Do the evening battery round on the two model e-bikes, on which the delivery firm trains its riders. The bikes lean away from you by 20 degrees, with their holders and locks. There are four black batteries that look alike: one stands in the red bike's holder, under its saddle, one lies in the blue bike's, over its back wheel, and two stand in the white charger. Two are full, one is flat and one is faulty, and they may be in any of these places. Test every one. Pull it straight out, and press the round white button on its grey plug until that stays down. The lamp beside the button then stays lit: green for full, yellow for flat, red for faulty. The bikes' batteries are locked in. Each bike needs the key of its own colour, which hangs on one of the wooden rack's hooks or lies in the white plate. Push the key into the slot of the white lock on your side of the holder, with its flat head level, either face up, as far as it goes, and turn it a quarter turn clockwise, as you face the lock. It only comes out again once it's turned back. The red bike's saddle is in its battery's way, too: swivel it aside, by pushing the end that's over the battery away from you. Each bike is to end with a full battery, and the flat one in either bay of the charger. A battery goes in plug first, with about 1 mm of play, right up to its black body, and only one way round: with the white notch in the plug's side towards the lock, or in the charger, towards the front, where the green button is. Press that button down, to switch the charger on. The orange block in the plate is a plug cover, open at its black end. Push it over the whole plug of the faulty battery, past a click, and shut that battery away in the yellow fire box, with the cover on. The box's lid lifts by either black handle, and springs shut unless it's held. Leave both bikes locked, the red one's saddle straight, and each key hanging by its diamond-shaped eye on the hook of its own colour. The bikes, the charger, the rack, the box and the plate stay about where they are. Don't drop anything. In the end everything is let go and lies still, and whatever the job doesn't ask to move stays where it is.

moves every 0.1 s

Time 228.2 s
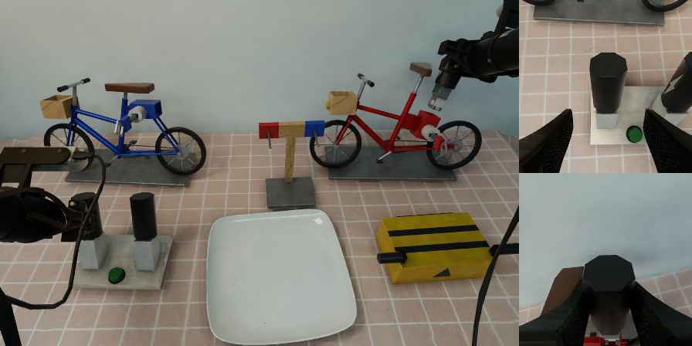C545 R591581399494562578596526487036 L425603326502585553600500496065

hold
R500502499 L500508505
R499503499 L500516509
R498505498499500499490 L500521513501499500500
R497506498 L501524512
R497505497 L501522508
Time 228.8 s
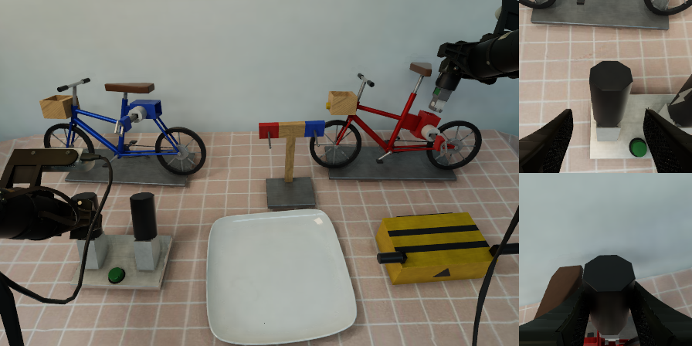C545 R592582399495562578596525487036 L425607330501584555600500497065

R498504497 L501519506499499500485
R498503498 L501517505499500500485
R498501498 L501516504499500500491
R498500498500500500490 L501514502
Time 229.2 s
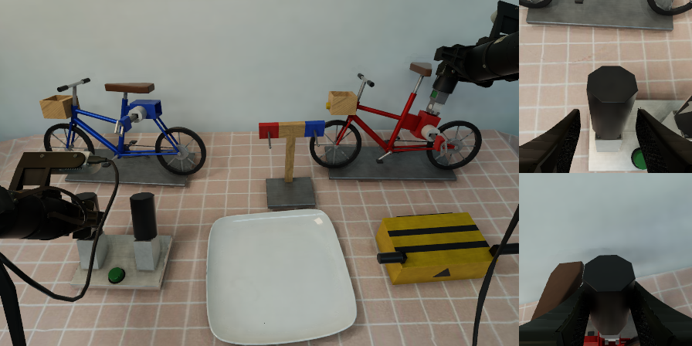C545 R591583399495562578596525487036 L425610333501583555600500497051

R499500498 L501514501
R499499498 L501515501
R499498498 L501516501
R499498498 L501514500
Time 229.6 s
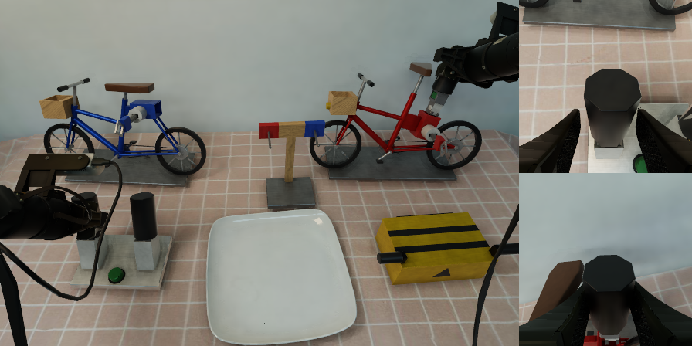C545 R591584399495563578596524487036 L425612334502583556600500497051

R499498498 L500511499
R499498498 L500510498
L500509497
L500508497
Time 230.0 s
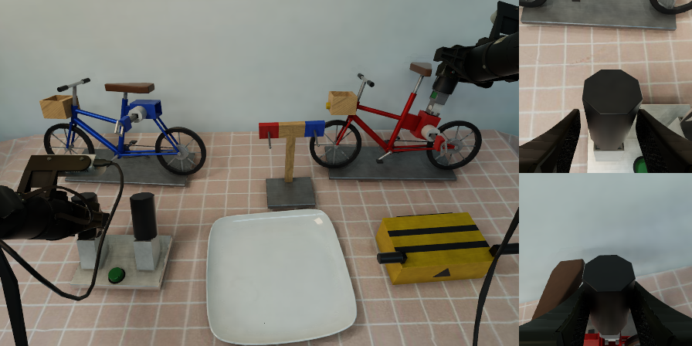C545 R590583398495563578596525487036 L425613334502583556600500496051

L500508497
L500507497
L501505498
L501502499
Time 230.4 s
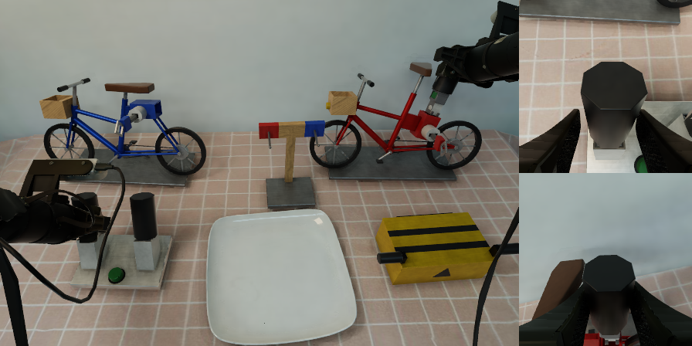C545 R590583398495563578596525487036 L425615333501584554600500497051

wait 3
R500501500
R499502500
R499504500
R498504499
